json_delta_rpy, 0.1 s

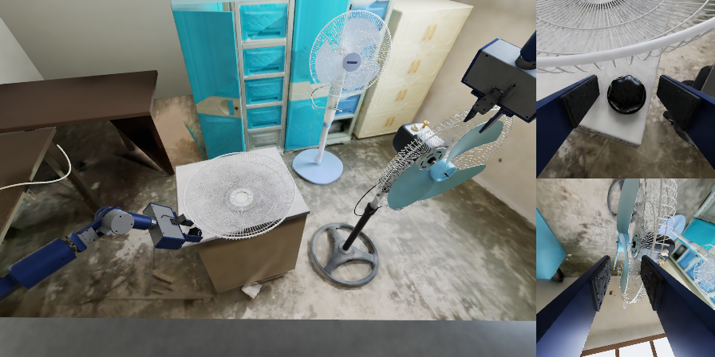R 610 -515 465, 30 -28 -91, 87 47 15, 35. L 558 269 23, 33 -50 -80, -83 -56 0, 70. Base. Camera 117 0 780, 68 0 -73, 0 -100 1

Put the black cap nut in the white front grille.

{"right": {"grip": 0.39}, "left": {"grip": 0.32}}
